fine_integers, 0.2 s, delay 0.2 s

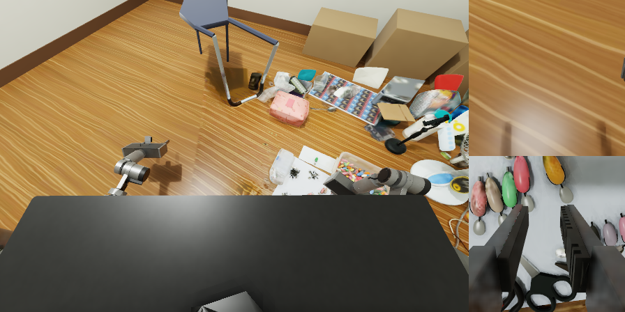R 301 -450 92, 0 -1 -100, -71 -70 0, 18. L 601 392 116, 76 0 -65, -1 -100 -1, 92. Base. Camera 144 -1 833, 46 -1 -89, 0 -100 1
30136,-44987,9160,28946,-12087,53,1840,60097,39212,11551,-28440,150,-13139,9200,0,0,0

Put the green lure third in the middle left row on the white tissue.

28494,-38455,4735,28711,-12880,-75,1716,60097,39206,11561,-28440,141,-13128,9200,0,0,0
